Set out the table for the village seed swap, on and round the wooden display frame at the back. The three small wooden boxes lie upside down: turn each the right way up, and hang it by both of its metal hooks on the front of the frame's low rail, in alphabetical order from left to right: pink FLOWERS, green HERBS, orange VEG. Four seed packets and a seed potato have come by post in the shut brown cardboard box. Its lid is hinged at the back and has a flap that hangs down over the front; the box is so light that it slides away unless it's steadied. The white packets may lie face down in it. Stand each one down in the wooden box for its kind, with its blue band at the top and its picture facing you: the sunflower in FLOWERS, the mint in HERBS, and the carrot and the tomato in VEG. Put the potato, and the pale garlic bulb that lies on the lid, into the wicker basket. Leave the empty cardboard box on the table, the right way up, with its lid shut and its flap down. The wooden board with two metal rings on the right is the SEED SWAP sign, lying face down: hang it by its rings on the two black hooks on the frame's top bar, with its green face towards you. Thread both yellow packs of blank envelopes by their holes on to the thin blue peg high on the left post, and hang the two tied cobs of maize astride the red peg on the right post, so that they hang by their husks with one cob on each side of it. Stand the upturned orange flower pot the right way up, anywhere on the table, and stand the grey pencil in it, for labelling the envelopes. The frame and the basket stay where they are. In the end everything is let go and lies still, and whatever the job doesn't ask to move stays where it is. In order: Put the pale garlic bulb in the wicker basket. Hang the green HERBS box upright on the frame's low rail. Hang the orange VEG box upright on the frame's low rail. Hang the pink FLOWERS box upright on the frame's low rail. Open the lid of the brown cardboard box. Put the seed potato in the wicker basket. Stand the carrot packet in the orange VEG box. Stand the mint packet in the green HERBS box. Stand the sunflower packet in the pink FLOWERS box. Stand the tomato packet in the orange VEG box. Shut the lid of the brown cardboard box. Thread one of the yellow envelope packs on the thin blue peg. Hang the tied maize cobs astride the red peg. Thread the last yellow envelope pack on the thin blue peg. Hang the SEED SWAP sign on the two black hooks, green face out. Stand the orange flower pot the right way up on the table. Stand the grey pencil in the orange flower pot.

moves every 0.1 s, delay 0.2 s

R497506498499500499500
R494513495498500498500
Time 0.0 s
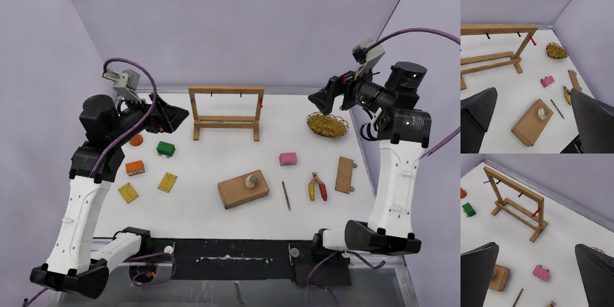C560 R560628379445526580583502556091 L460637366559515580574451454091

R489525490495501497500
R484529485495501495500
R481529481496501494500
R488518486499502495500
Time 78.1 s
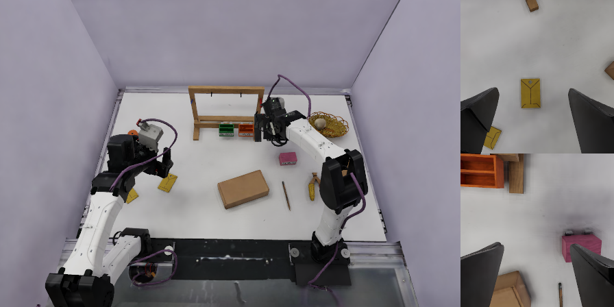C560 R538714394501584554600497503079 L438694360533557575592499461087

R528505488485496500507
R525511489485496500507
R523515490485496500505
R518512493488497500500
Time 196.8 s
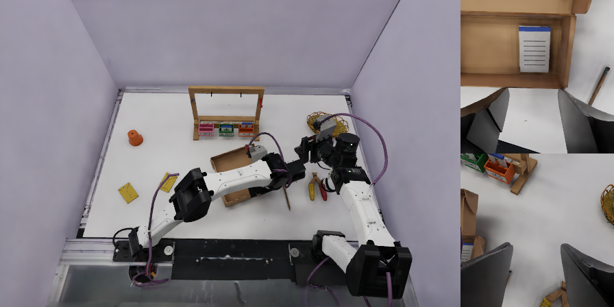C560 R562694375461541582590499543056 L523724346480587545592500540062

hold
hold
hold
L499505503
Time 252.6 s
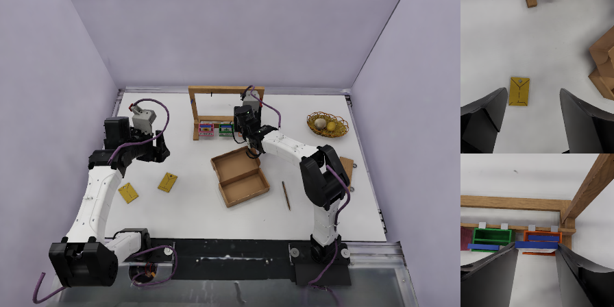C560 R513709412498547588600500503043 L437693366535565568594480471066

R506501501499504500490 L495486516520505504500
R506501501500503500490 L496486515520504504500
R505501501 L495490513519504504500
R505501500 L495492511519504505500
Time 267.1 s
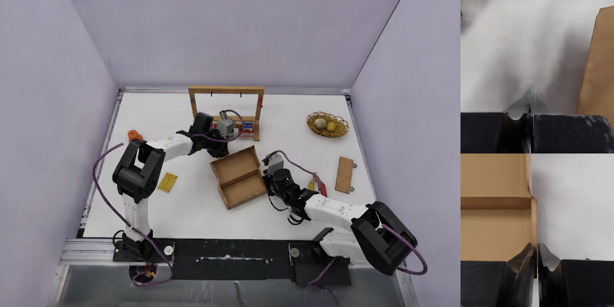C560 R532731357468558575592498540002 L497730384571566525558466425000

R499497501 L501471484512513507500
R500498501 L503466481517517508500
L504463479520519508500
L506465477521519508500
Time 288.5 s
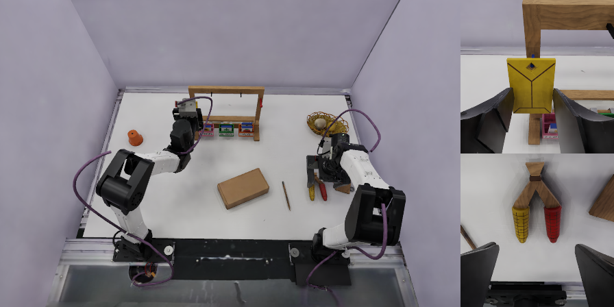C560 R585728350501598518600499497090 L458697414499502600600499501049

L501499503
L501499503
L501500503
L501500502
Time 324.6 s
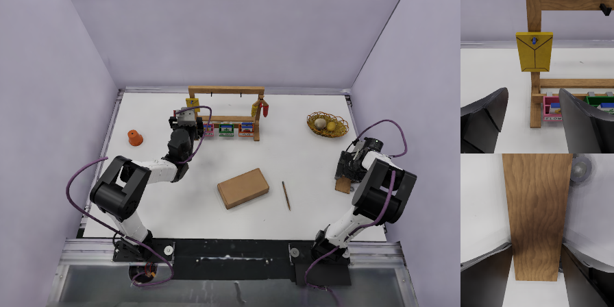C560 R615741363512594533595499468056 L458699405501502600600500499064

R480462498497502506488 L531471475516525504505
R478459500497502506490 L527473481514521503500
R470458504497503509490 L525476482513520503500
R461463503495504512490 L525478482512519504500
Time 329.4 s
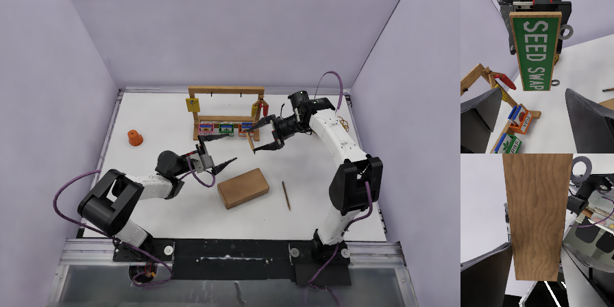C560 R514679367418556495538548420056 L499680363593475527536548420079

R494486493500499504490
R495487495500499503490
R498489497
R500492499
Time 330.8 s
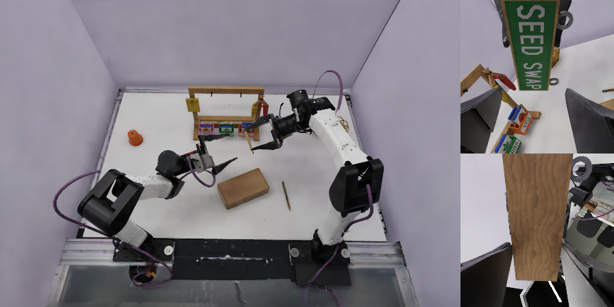C560 R512675365415553493537548421056 L500679363593475527536548420079

L520502512498498500500
L516506512497497500500
L513506512497497501500
L512504511498497500500
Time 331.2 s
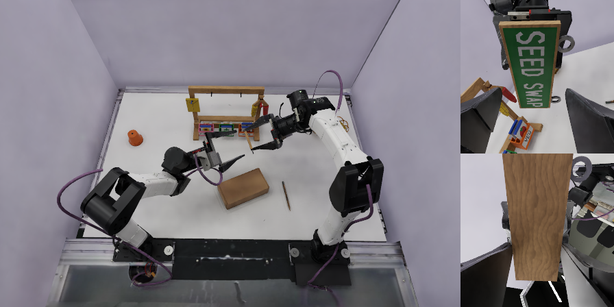C560 R512675365415553493537548421056 L506675363593473525535549421079

L512504510
L512505510
L510506508498498501500
L509505508
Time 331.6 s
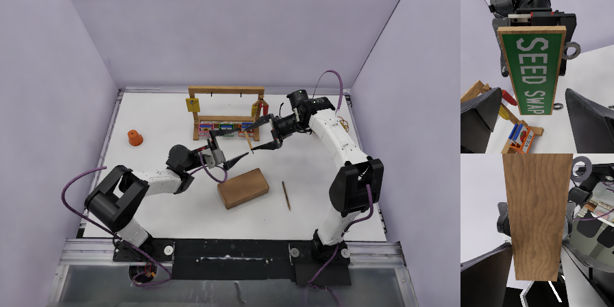C560 R512675365415553493537548421056 L509675365593473525536549421079

L509505508
L508506507
L507507507
L505508506
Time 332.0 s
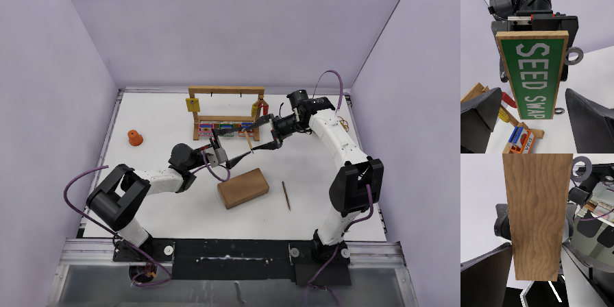C560 R512675365415553493537548421056 L511674366593473525536549421079

L504507506
L504507506
L504507505
L504506505
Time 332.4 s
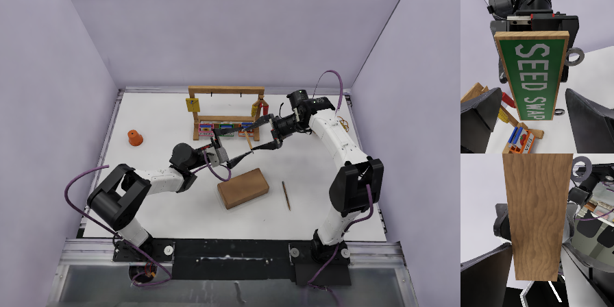C560 R512675365415553493537548421056 L511674366593473526536549421079

L502504503
hold
hold
hold
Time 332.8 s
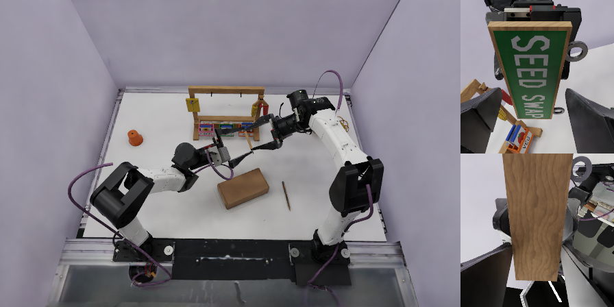C560 R512675365415553493537548421056 L512676367593474527537548420079

hold
L500499499500500499462
L500499499500500499462
L500499499500500499473
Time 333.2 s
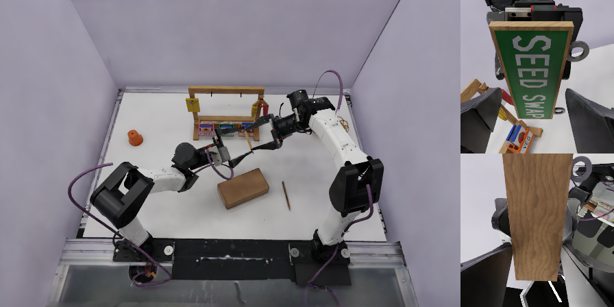C560 R512675365415553493537548421056 L512676367593474528537548421074

L499498500501500499487
L499498500500500499487
L499498500500500499487
R500501499499500500524 L499498500
R500501499500500500524 L499498500
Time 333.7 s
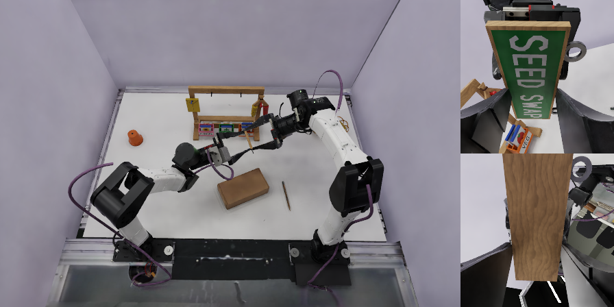C560 R512675365415553493537549421056 L512677367593475527537548420055

R501500499500500500521 L499498500
hold
R508496500 L493501498
R514492501 L487503497
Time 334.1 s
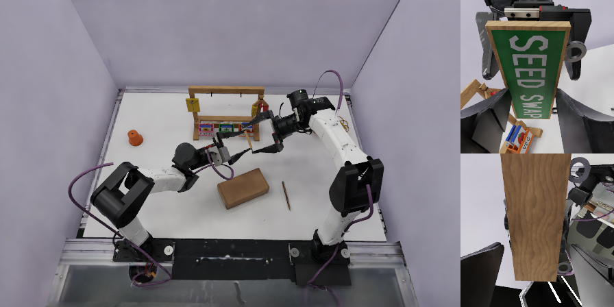C560 R512675365415553493537549421078 L512676367593474528537548421055

R525488502503499498500 L484498500496499495490
R534484505507498497500 L483493503492498491490
R533495505513496493500 L485482508488497485490
R528509503517494490500 L486477512485495482490
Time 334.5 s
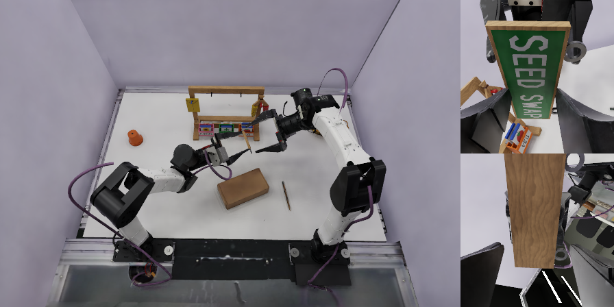C560 R516672365416553494537550421078 L510676367592472529539545420055

R522519501520492487500 L487476515483494480490
R521519503523492486500 L488475519481493479490
R523517505526492485500 L488473521481493478490
R524515505528492485500 L489471522481493478490
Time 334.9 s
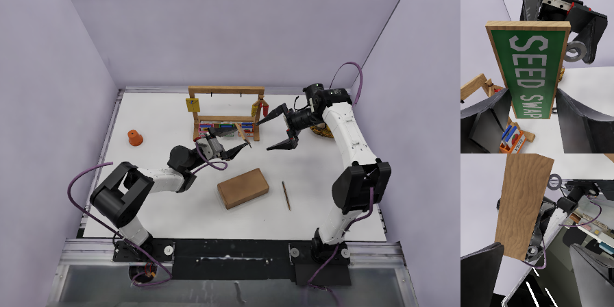C560 R524672366420560499544557431078 L507671370586463536547528417055

R524513506530492485500 L490472521482493478490
R524515507530492485500 L490473521481493478490
R524516509530492484500 L490474521481494478490
R525517511530493484500 L491475520480494478490
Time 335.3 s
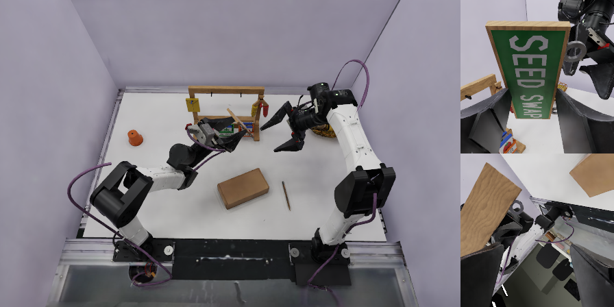C560 R529675366428569508556564448078 L504664376574454550557503418056

R525517512530493484500 L492478519480495479490
R525516513531493484500 L493480518480495479490
R525515515531492485500 L493485517480495479490
R524514517532492484500 L492489517480494479490
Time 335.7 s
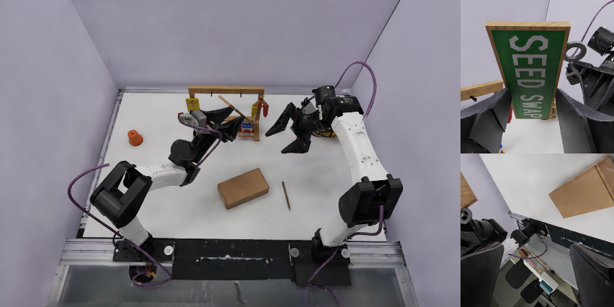C560 R535679366437575521568566468078 L501657383559450563561476424056

R525513518532493484500 L493497516481495479490
R524513518532493484500 L493505517481495479490
R525511519532493484500 L493515518481495479490
R525510520533493484500 L495526520480495480490
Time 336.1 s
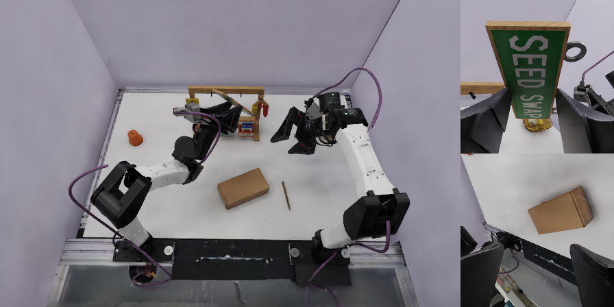C560 R541683367445576534578562489078 L499655388544451575557451434056

R525509521533493484500 L496534520480495480490
R525509521533493484500 L496535519481495480490
R525507522533493484500 L495534517482495479490
R524506523534493484500 L495532516483495478490
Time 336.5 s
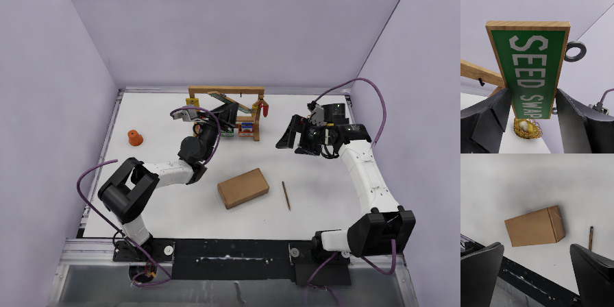C560 R547687367451572549585552508078 L496663394529459586550429450056

R524505523534493483500 L495531516483495478490
R524503522534493483500 L496532516483496478490
R524501522534493483500 L496534517482496479490
R524500522534493483500 L497536517482496479490
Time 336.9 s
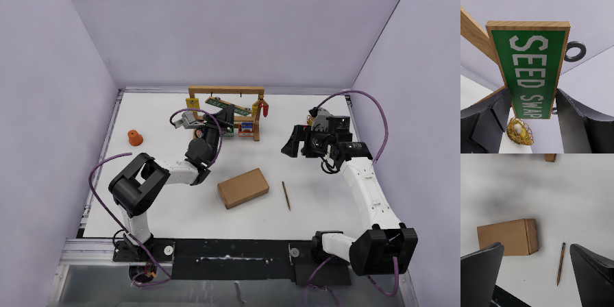C560 R552692368456565562590536525078 L494674399515470594536413467056

R523499522533493484500 L498539518481496479490
R521498521532494485500 L498540518481496479490
R516494519526495488500 L498538520482496482490
R509490516521495492500 L497533521484497485490
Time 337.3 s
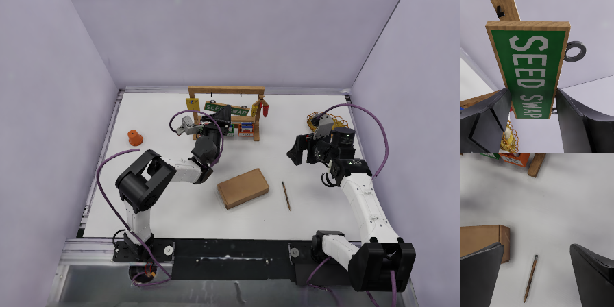C560 R559696370460554574591517537078 L492684404504483599517403483056

R505487515516496495500 L498526518487498489490
R503490512512497497500 L498519518491499494490
R502493509509498498500 L497514518494499498490
R501495507507498498500 L498510517496500500490
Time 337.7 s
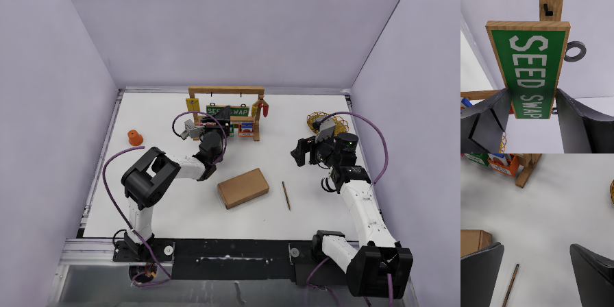C560 R562695373461546580591504542078 L493691408500496600501400496056

R501496506506498498500 L499508515496501501490
R501496505505499499500 L500506513497502502490
R501496504504499499500 L501504512497502502490
R501497503 L501505512497502502490
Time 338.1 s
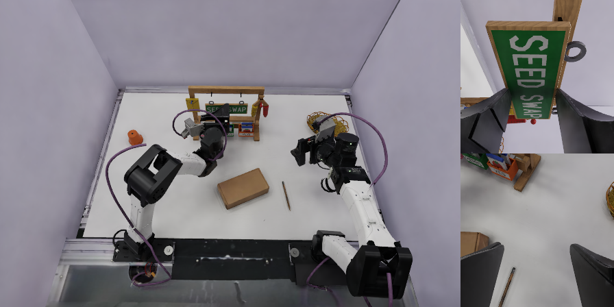C560 R562695374461543581590501543078 L492693412497498600498400498056

R500498501 L502506511497503502490
L503506509497503503490
L503506506498503503490
L504505504498503503490
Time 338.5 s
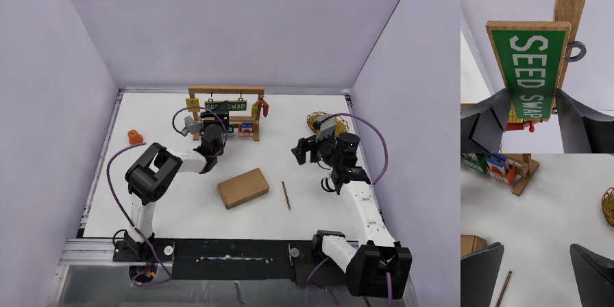C560 R562693375460541582590499544078 L491693415496499600498400499056

L504504503498504503490
L503503502498504503490
L503503502498504503490
L503502502499503502490
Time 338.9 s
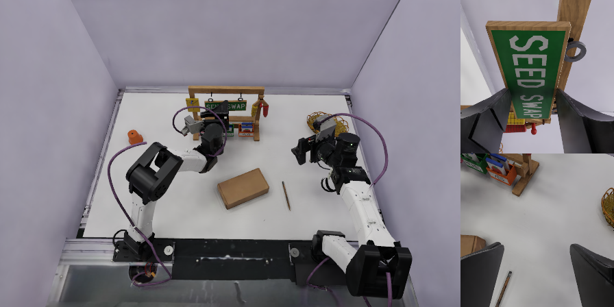C560 R562693375460541582590499544078 L491694416496499600498400499056

L502501501
L502499501
hold
hold
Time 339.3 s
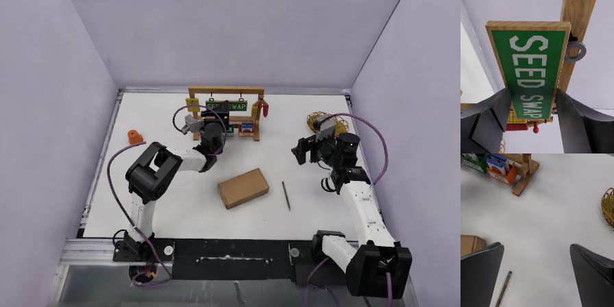C560 R562693375460541582590499544078 L492695416499500600499400500056

hold
hold
L499500501
L498499503
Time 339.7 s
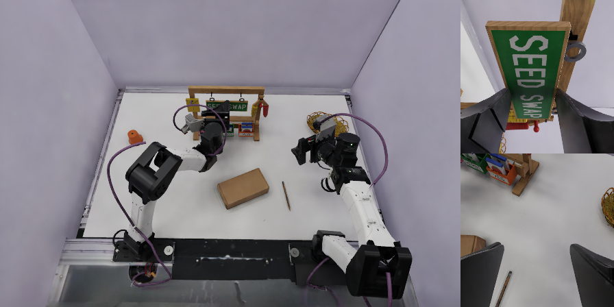C560 R562694375460541582590499544078 L492695416499500600500400500056

L498498504
L498498505500500500490
L499500504
L500501503499501500490
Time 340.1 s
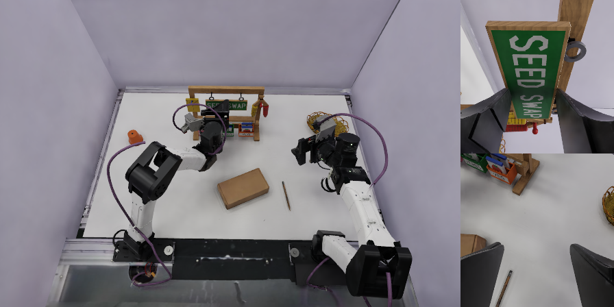C560 R562694375460541582590499544078 L492694417499500600500400500056

L501502502
L501503501
L501502500
L501502500
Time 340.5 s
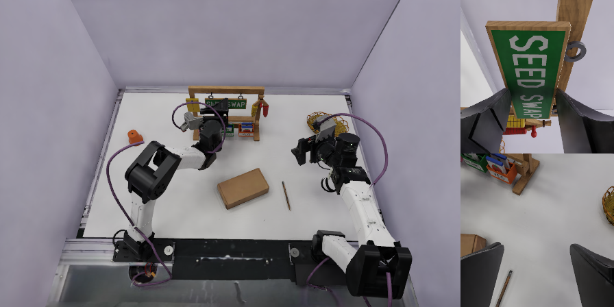C560 R562694375460541582590499544078 L491693418499500600500400500056

L501502500
hold
hold
hold
hold
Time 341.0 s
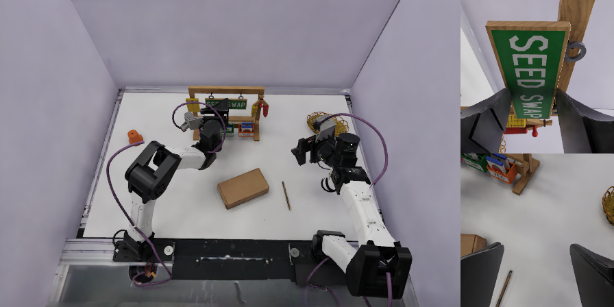C560 R562694375460541582590499544078 L491694418499501600500400501056

hold
hold
hold
L500500501
L500500502
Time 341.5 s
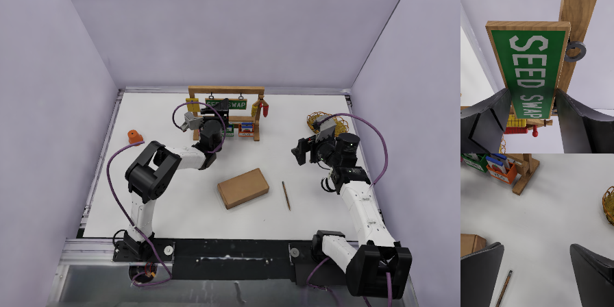C560 R562694375460541582590499544078 L491694418500501600500400501056

L500500503
L500500503
L500499502
L500500502
hold
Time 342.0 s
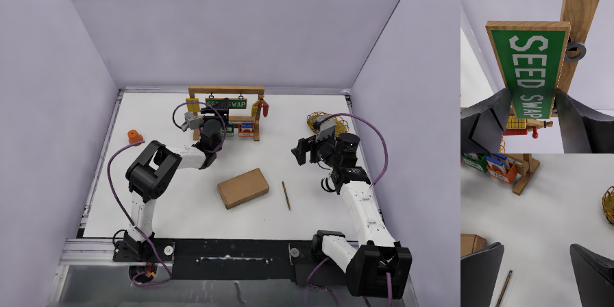C560 R562694375460541582590499544078 L491694419499501600499400501056

L500500502
L500500502
L500500503
L500500503
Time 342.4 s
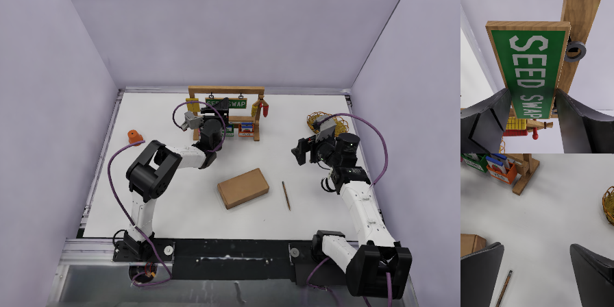C560 R562694375460541582590499544078 L491694420499501600499400501056

L500500502
L500500502
hold
hold
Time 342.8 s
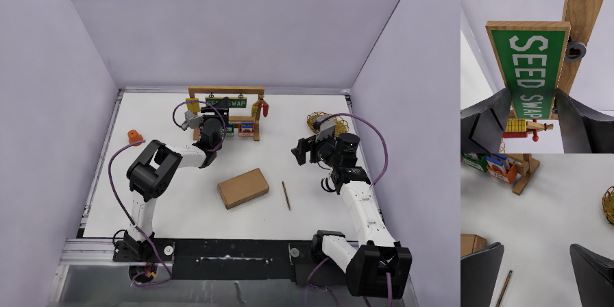C560 R562694375460541582590499544078 L491694420499501600499400501056

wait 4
L500500502
L500500502
L500500503
L500500502
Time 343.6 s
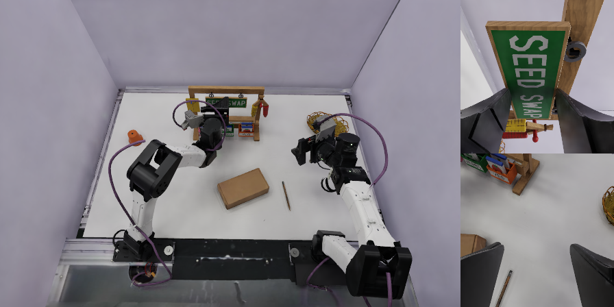C560 R562694375460541582590499544078 L491694421499501600499400501056

L500501503
L500501503
L500502503
L500502503
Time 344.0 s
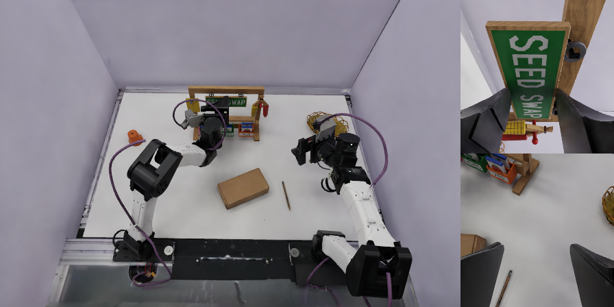C560 R562694375460541582590499544078 L491694422499501600499400501056

L500502502
L500501502
hold
hold
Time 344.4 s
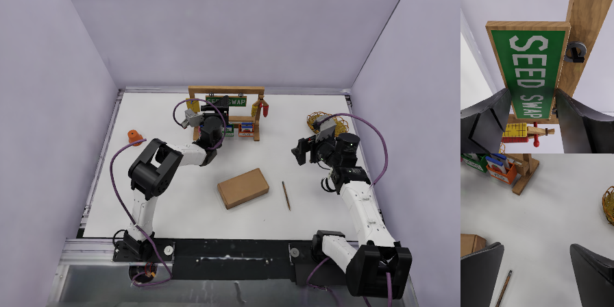C560 R562694375460541582590499544078 L491695423499501600499400501056

hold
hold
L501500500500500500526
L501500500500500500526
L500500499500500500523
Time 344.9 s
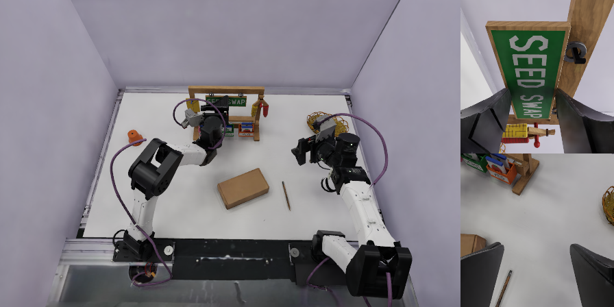C560 R562694375460541582590499544078 L491695423499501600499400501057

L500502499
L500503491
L500504483
L498505471
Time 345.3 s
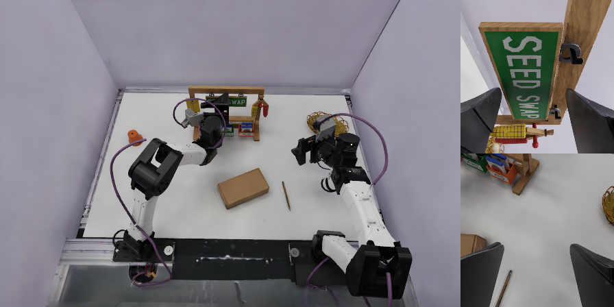C560 R562694375460541582590499544078 L491694423499500600499400500080

L495503461499501501500
L488493462499504504500
L480481468499505505500
L468479480497508510500
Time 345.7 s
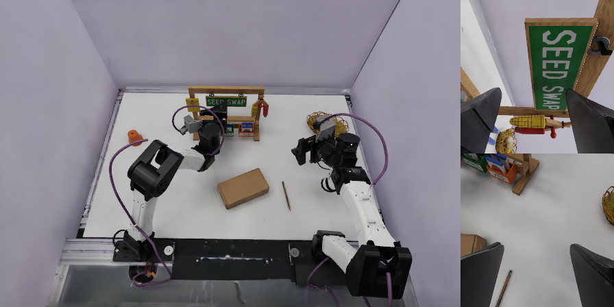C560 R562694375460541582590499544078 L490702417501506600503400506080

L461488487493511515500
L455502492488513520500
L457512490485515523500
L463519487483518524500
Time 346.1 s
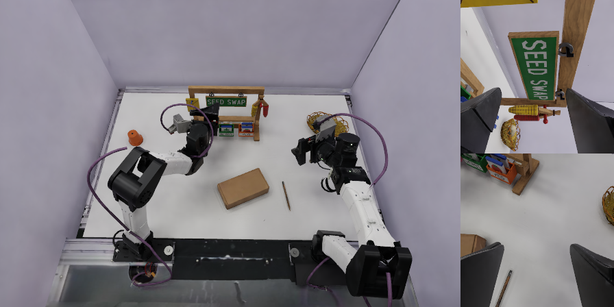C560 R562694375460541582590499544078 L480696412506508599509401508080

L465522484483519525500
L465523483482520525500
L465521482483520524500
L465516483483520524500
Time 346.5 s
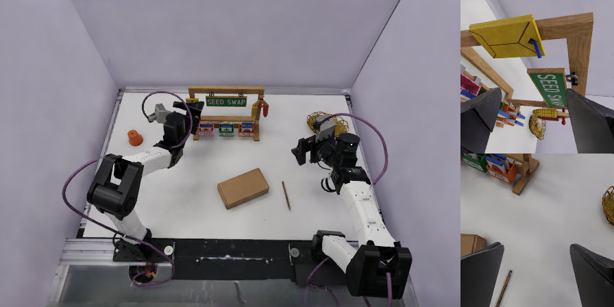C560 R562694375460541582590499544078 L464697412513523596529406519080

L466508485485520523500
L465506485486520523500
L464508484486521522500
L463512482485521522500
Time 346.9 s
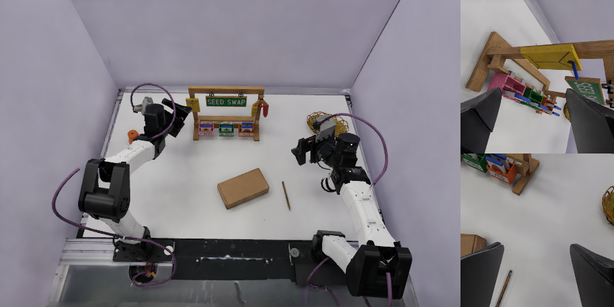C560 R562694375460541582590499544078 L450703411520543588550418528080

L462515482485520522500
L463522483484520522500
L463530482482520522500
L476528483484516516500
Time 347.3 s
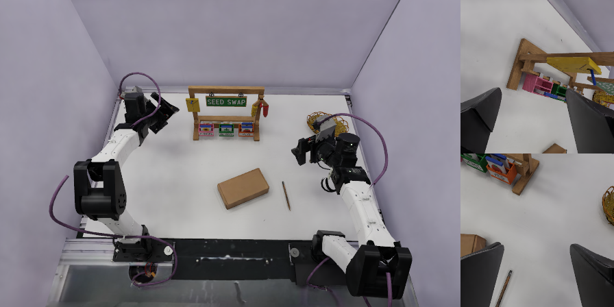C560 R562694375460541582590499544078 L436702410522555580569433527080

L475525483485515516500
L472522483485516517500
L477516487489513514500
L470517487488513515500
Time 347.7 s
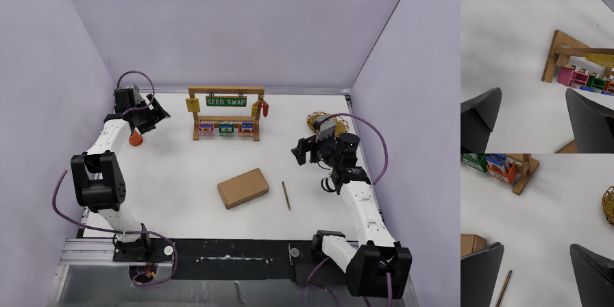C560 R562694375460541582590499544078 L426708409522569569582449526080

L468520484486514516500
L475516488489512513500
L468518487488512515500
L465520484486512517500
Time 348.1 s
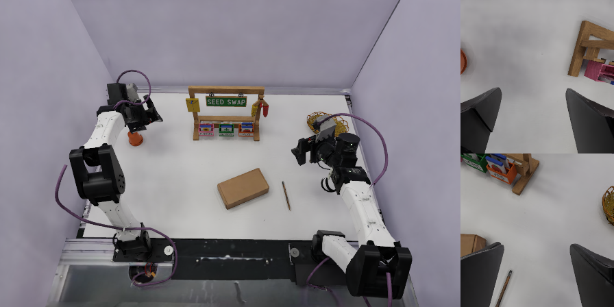C560 R562694375460541582590499544078 L417711408519577560590462520080

L471516487488510515500
L469516487488510515500
L471516484487510514500
L471514487488510514500
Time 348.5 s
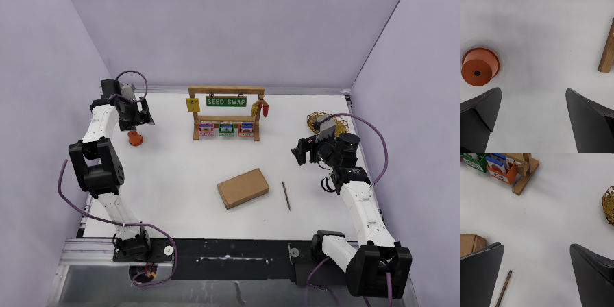C560 R562694375460541582590499544078 L408715408514584552596475514080

L477512488490508512500
L480511486490507510500
L483509487491506509500
L483508490492505509500
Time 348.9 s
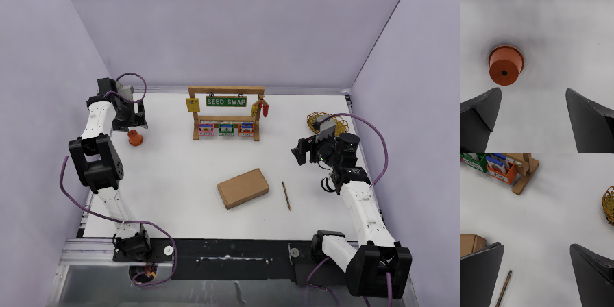C560 R562694375460541582590499544078 L401718407509589545599486508080

L484508490493504508500
L486508490493504507500
L487507490493504506500
L489505491494503505500
